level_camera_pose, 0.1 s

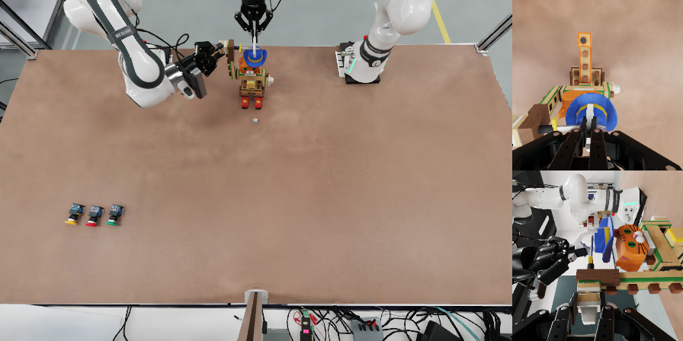R -144 642 694, 76 4 64, -3 100 -2, 31. L -18 623 724, 2 97 -25, 100 -3 -3, 8. Camera 928, -2 94 33, 100 2 0
R464661423576504564497600498031 L495656431502597475600497497008

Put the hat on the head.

R464661423576504564497600498000 L491656431503597474600497497000
